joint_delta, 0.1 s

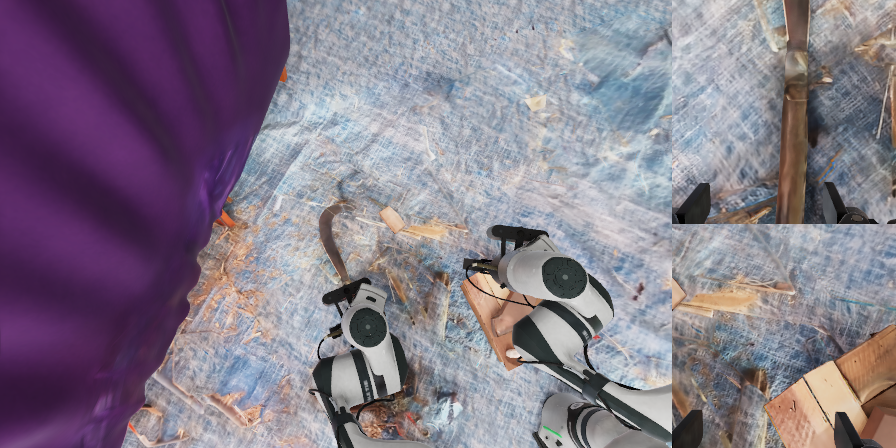R joints -2 -16 14 -141 -7 135 50, 479 -183 269, 19 -12 -97, -55 -83 0, 89. L joints -15 1 5 -137 -1 143 -7, 505 172 167, 7 -2 -100, -6 -100 1, 80. Camera 495 240 1258, 24 -12 -96, -43 -90 0

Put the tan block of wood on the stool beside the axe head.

R503597498574489521435500 L512413509464522456510504
